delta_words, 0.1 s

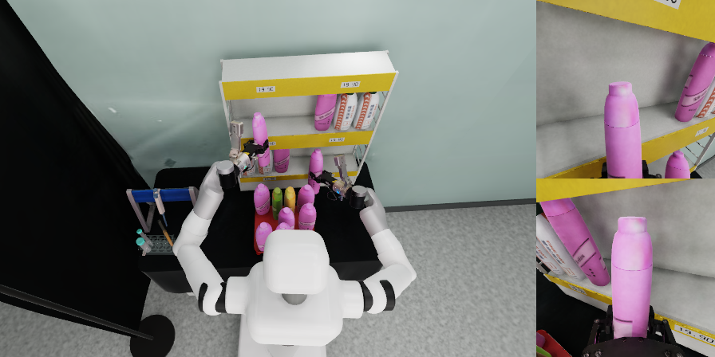R 199 1153 813, -57 35 75, 82 26 50, 44. L -56 900 793, 43 28 86, 90 -19 -39, 44. Camera 1364, -2 83 56, 100 3 0

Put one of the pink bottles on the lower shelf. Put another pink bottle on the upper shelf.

R left 11 up 19 away 27 tipnear 2 cw 1 close 22 L right 42 up 37 away 17 tipnear 4 tipright 1 close 22
